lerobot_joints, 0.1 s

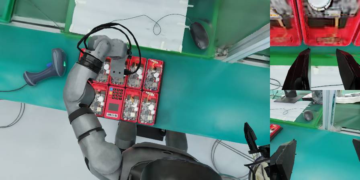R joints 16 -15 -71 -39 23 48 80, 167 -282 182, 89 37 -27, 37 -93 -6, 80. L joints -71 52 -54 32 60 -66 -46, 337 179 37, 21 -1 -98, -1 100 -1, 34. Camera 161 91 724, 6 2 -100, 19 -98 -1
{"right_j1.pos": 15.7, "right_j2.pos": -15.3, "right_j3.pos": -71.3, "right_j4.pos": -38.7, "right_j5.pos": 22.6, "right_j6.pos": 47.9, "right_j7.pos": 80.2, "right_grip.pos": 100, "left_j1.pos": -70.9, "left_j2.pos": 51.8, "left_j3.pos": -54.3, "left_j4.pos": 32.4, "left_j5.pos": 60.1, "left_j6.pos": -66.4, "left_j7.pos": -46.0, "left_grip.pos": 43}

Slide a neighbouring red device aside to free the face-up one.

{"right_j1.pos": 15.7, "right_j2.pos": -15.3, "right_j3.pos": -71.3, "right_j4.pos": -38.7, "right_j5.pos": 22.6, "right_j6.pos": 47.9, "right_j7.pos": 80.2, "right_grip.pos": 100, "left_j1.pos": -69.8, "left_j2.pos": 50.9, "left_j3.pos": -54.7, "left_j4.pos": 32.3, "left_j5.pos": 65.8, "left_j6.pos": -64.8, "left_j7.pos": -41.6, "left_grip.pos": 42}
